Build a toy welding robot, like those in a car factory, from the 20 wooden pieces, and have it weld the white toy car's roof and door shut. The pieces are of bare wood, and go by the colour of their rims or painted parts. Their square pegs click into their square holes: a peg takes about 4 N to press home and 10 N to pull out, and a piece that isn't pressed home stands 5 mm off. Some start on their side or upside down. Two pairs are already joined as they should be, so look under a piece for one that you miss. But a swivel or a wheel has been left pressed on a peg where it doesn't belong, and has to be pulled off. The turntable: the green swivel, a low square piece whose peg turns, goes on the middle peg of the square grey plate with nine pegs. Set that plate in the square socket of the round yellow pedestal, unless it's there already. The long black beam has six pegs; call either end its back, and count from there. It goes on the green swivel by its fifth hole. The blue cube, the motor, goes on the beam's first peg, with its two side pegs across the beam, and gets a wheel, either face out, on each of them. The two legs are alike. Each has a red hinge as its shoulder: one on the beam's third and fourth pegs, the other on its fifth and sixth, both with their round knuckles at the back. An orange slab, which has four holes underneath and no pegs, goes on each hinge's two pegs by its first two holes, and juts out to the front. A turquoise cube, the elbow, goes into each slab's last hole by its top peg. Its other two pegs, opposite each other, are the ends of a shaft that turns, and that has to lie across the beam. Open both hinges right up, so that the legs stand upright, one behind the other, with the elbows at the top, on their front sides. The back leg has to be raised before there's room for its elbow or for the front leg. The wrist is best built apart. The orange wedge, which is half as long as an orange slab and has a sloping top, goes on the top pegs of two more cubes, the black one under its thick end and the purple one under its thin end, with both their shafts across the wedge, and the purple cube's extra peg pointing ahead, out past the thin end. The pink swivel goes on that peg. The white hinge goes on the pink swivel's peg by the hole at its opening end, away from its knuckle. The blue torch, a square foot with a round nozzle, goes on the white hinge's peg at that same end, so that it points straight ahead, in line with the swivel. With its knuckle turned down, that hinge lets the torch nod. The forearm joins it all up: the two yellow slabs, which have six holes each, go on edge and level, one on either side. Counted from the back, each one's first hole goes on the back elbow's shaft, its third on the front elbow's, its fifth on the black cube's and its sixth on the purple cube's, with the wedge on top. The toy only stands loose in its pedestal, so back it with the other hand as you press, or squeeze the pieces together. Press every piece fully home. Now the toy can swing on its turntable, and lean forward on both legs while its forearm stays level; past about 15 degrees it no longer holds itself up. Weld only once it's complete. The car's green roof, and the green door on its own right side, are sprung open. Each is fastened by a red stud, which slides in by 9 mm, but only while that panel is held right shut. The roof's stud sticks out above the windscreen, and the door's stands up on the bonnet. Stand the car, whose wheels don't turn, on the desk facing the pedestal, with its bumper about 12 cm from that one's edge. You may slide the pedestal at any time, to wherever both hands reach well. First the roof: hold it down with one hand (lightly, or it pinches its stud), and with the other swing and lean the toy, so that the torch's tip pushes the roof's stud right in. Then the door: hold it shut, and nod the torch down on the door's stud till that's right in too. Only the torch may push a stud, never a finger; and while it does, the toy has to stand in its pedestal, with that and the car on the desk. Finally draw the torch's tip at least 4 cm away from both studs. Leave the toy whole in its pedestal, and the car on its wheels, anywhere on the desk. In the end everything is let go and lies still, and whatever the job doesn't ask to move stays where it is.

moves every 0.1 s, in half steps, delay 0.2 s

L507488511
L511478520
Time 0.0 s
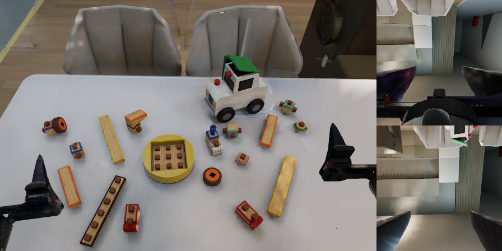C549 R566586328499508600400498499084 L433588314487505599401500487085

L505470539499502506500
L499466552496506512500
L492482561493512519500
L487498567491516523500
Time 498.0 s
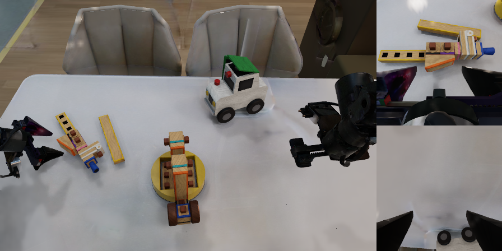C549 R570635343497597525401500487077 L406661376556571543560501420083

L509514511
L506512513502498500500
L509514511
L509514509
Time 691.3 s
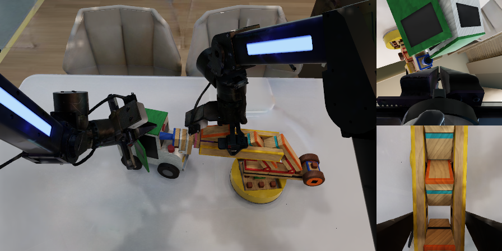C549 R525635357512599496494497400067 L480626361580539546468461587000

R587478514510500467490 L498464512513504496500
R587480514509500465490 L500462512513504496500
R581484515509500465490 L500460512515504496500
R583484515509502463490 L500468512513502496500
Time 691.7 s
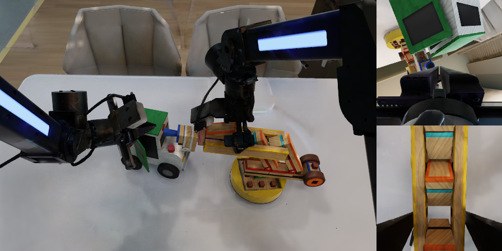C549 R527633357510599496494497400067 L479626361579539546469462587000

R587486514509502463490 L501480508508502497500
R591484512509502463490 L499490504
R593486512509500461490 L500494500
R587488514509500461490
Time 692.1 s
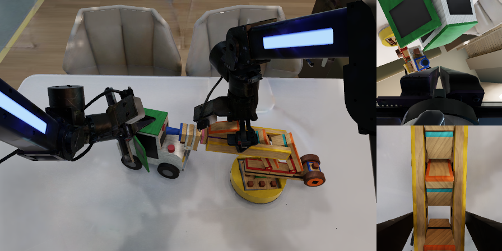C549 R529632357509600496494497400067 L479622362581535547469457585000

R583490513509502461490
R581492513509502461490
R581492515510502459490
R581492515510502459490
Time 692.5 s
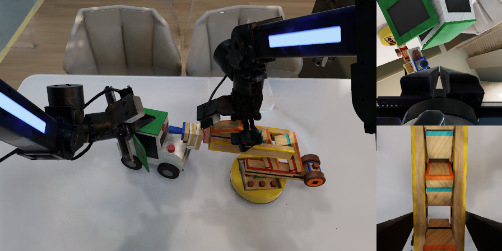C549 R530632356508600496494497400067 L479621362581535547469457585000

R581492515510502459490
R575492514509500461490
R567494515509500465490
R556494516508500469490
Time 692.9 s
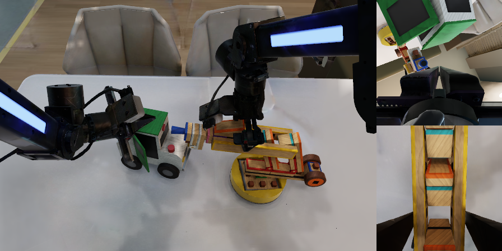C549 R532631356511599496494497400067 L479621362581535547469457585000

R542496516509498475490
R530496516509498479490
R522494517508498483490
R518492517510498487490
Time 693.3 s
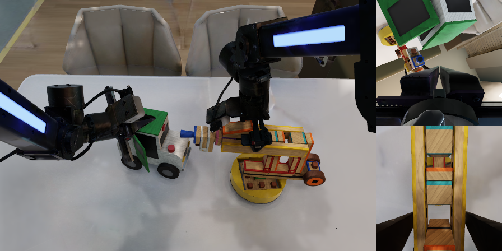C549 R538631356519598496493497400067 L479621362581535547469457585000

R516492516510498489490
R514492514507500491490
R512492514507500493490
R512494514507500493490
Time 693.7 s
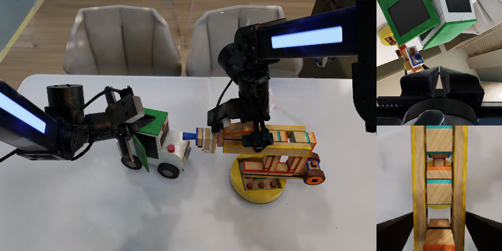C549 R538632356522598496493498400067 L479621362581535547469457585000

R512494514507500493490
R509494509505500495490
R505496507
R501498504
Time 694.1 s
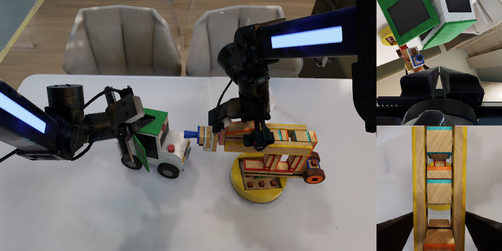C549 R539631357524597498494499400067 L479621362581535547469457585000

R497498504
R496498503
R496498501
R496500501
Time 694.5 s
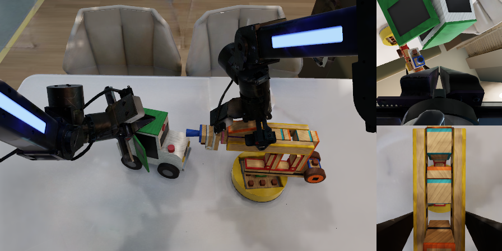C549 R541631357526596499494500400067 L479621362581535547469457585000

R496500501
R496500501
R496500501
R496500501
R496500501
R492500501 L498488498
R488502500502500500490 L495474495
R484504500502500498490 L478484483500502502500
R482504500501500496490 L466504469498504502500
R486506500 L461536462498506502500
R492506497 L464552465502508502500
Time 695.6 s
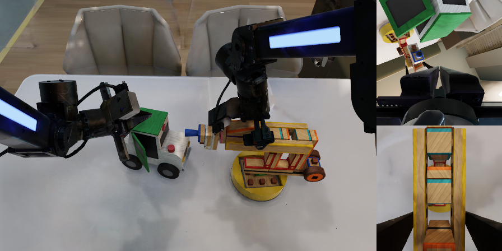C549 R540631358528596500494502400067 L477618361581535547469456585000

R494506497 L466562465504508503500
R494506497 L472564470504508503500
R495506495 L475566474506510503500
R495504495 L477568477504510501500
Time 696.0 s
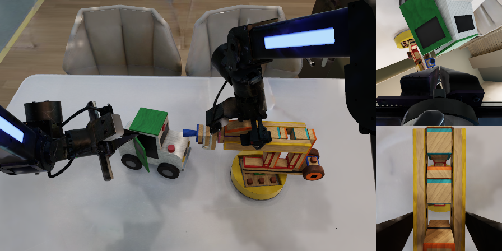C549 R539631358529596500494502400067 L470626355582536545472457586000

R494504497 L486544486504506501500
R494504497498500502517 L491544489504506501500
R497502496498500502517 L493558489506508501500
R497500496497500504514 L490574487504508503500
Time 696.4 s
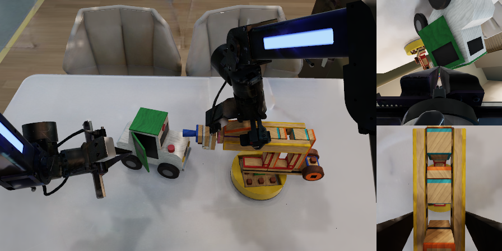C549 R539631358529596500494502400067 L465638350583536542475456586000

R496508481491500505500 L493544493504504503500
R496508481491500505500 L504540501502504500500
R498506484492500503500 L513550508502506500500
R499504490 L524540513
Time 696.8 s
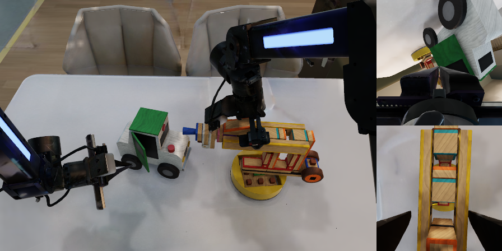C549 R538631360529596503494505400083 L464649349585536540479454586000

R501502494 L530514520
R496486497 L520504517
R492470499 L505506507
R484450500 L500508500
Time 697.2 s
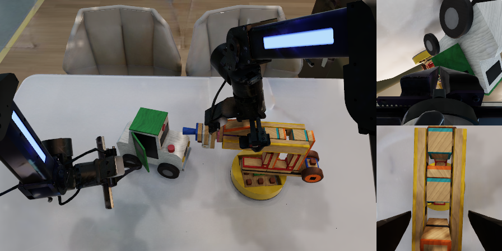C549 R538631358528596500493502400083 L468654351586535538481453586000

R480438497 L498506500
R482448496501500506500 L498506500
R484462496501500510500 L498506500
R480474497503500523500 L500506500
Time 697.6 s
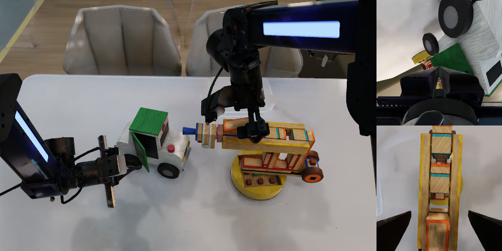C549 R536622358528596501494502400083 L468654352586535538481453586000

R474476501504498533500
R467484504507498541500
R461492503506496543500
R457498504506496543489
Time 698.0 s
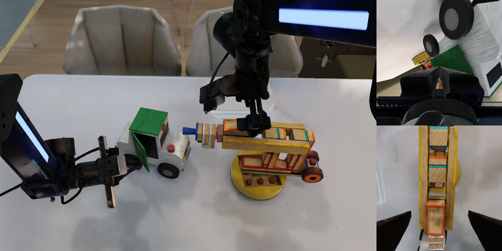C549 R532616358513599502493503400083 L468655352585535538481453586000

R455500506508496545489
R455504506508496545486
R457504508508496545492
R457506508508496545488
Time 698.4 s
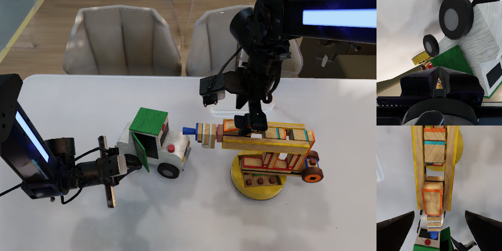C549 R526617357486599505494504400071 L468655352585535538481453586000

R457506508508496545491
R457508508510496546493
R458508509510496546500
R460506511510496546500
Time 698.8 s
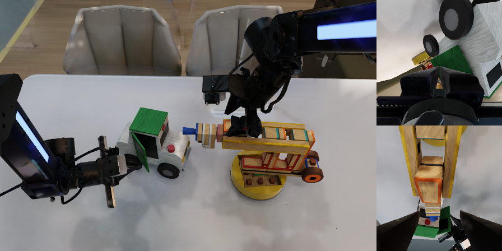C549 R519619357459591507493505400057 L468655352585535538481453586000

R462506513510496544500
R472502510508496529500
R479504507505498523500
R479506505505498523500
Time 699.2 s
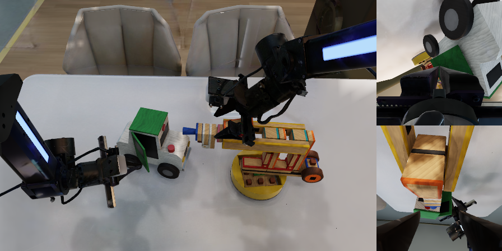C549 R513621357439578510493507400055 L468655352585535538481453586000

R485508504502498516500
R485506506501500510500
R485506506
R485510504
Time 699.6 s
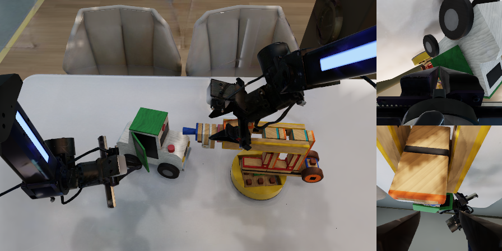C549 R510622358429570511494509401055 L468655352585535538481453586000

R484510502
R484510502
R488508502
R494504503
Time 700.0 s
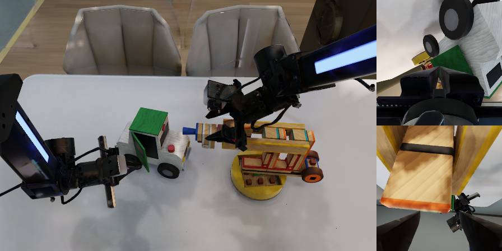C549 R509624358428569511493509401055 L468655352585535538481453586000

R496502501
R496502501
R496502501
R496502501
hold
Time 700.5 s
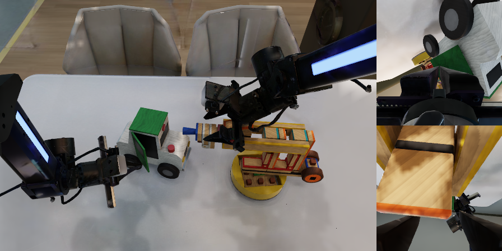C549 R508624359428569511493509401055 L468655352585535538481453586000

hold
hold
hold
R499504510500504498500
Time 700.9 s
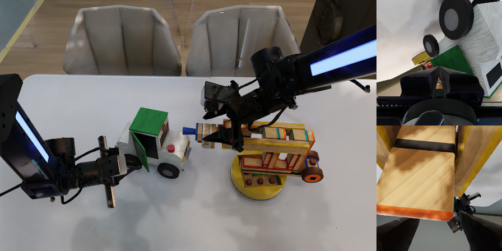C549 R507625359428569511493509401055 L468655352585535538481453586000

R497508520500508498500
R500506518500506498500
R494506513
R491508509
R489510507
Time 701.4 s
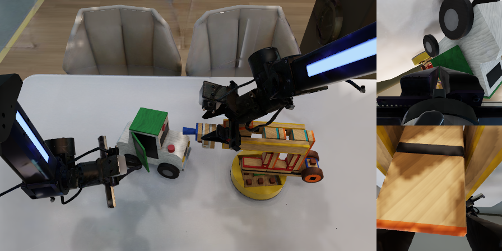C549 R507626361429569512491508401055 L468655352585535538481453586000

R491510509
R495506509
R493506507
R491506507
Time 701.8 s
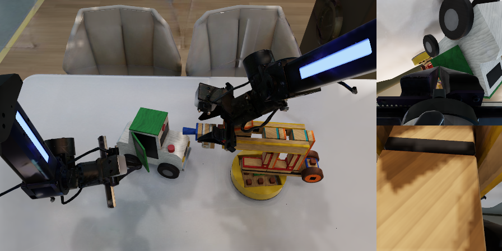C549 R504628361429569512491508401055 L468655352585535538481453586000

R493506507
R499502508502502498460
R501500506502502498460
R501498504502502500460
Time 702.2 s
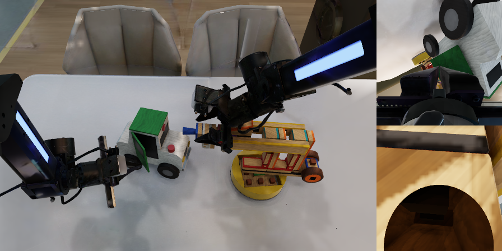C549 R503629361429569512491508401048 L468655352585535538481453586000

R501498504502502500469
R501498504502500500469
R502500502500500500469
hold
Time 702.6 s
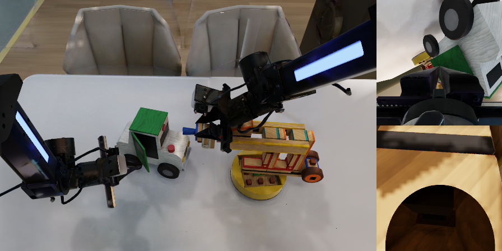C549 R503629362429569513490509401031 L468655352585535538481453586000

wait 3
R494500501499500494490 L512500504502500498500
R488502500498500488490 L525500509
R476506499493500477490 L538498521
R468508498490500470490 L538496531
R474506495493498479490 L523496523
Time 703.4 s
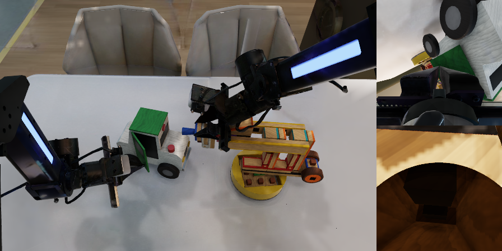C549 R502630362433573512490508401031 L471655353586535538481453586000

R477508493491498477490 L514498518
R476510497490500472490 L510498517
R477508493491500477490 L510498515
R481508491493498479490 L505498511
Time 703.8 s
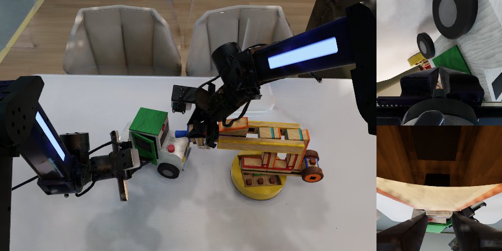C549 R498632362446584507492503400031 L475655357586535538481453586000

R484510496495500477490 L503498508504500501500
R484510496495500475490 L503496508
R489506494496500483490 L501496508
R492508497497500479490 L501496506
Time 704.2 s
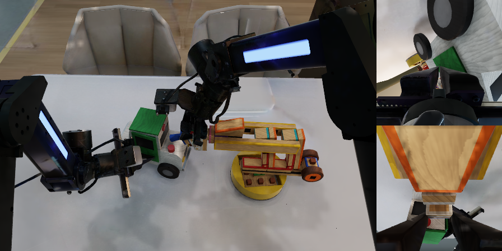C549 R494633362458591504493501400031 L476655358586535538481453586000

R494510499498500473490 L501498504
R494510497499500476490 L501498504
R497508496499500480490 L501498504
R498506498498502482490 L501498504
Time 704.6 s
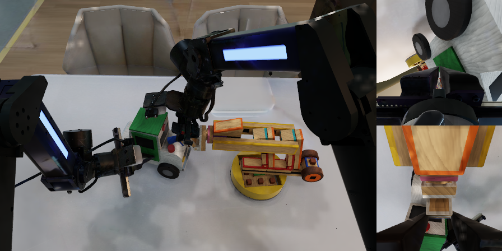C549 R493635362471596501493499400031 L476655359586535538481453586000

R498504498500500488490 L501498504
R501502496
hold
hold
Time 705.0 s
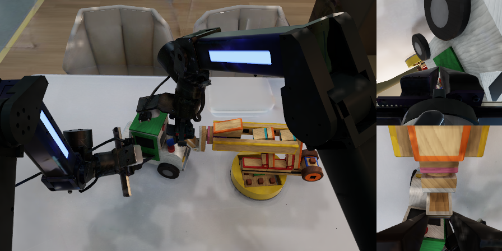C549 R492636361481598501493499400031 L476655359586535539481452586000

hold
R500504500503500492490
R498506500504500486490
R496510497501500478490
R494512497500500472490
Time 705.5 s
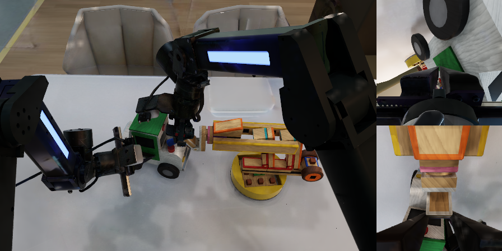C549 R491636362484599502493500400031 L476655359586535539481452586000

R495510495499500476490
R497510496499500478490
R496510497499502478490
R501510494498500482490
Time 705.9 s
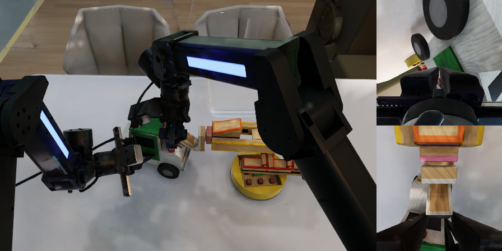C549 R490638362499600502494502400031 L476655359586535539481452586000

R503510492497500490490
R503510494
R503510494
R505510495
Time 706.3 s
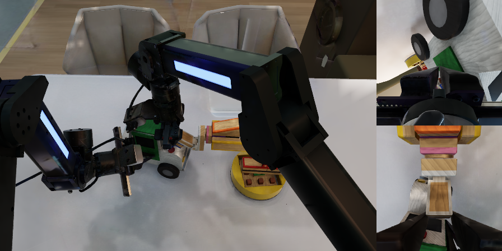C549 R490639362507600502494502400031 L476655359586535539481452586000

R505510495
R503510494
R503510494
R503510494
R503508494
R503508496
R503508494
R503508494
R503508494
R503508494
R503508494
R503508496
R503508496
R503502496498500502490
R502498498499500508490
R506492497501500522490
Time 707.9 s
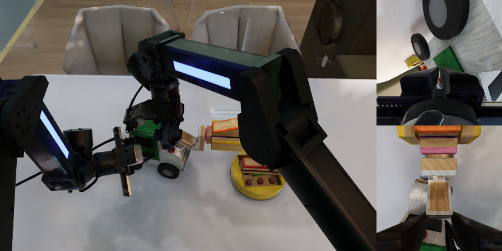C549 R490639362507600502494503400031 L476655359586535539481452586000

R510486497499500534490
R512480500499500540490
R513472510505500541490
R516468514507500541490
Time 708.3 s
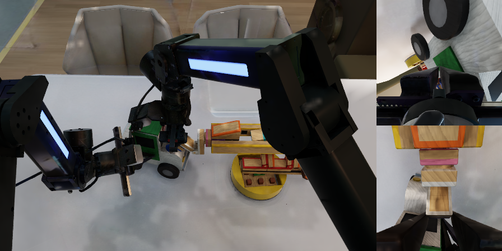C549 R490639360492600501494501400031 L476655359586534539481452586000

R518470513507500541490
R521472511507500541490
R523474511507502539490
R524476505506498529490
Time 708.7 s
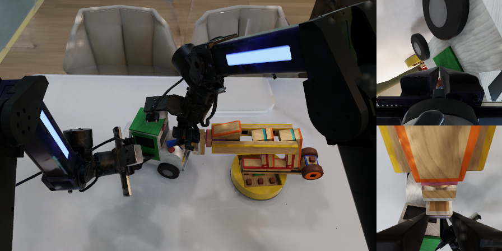C549 R492636360468595502494500400031 L476655359586534539481452586000

R524480499506496519490
R523482497504494513490
R522484499505496511490
R522486501503498506490
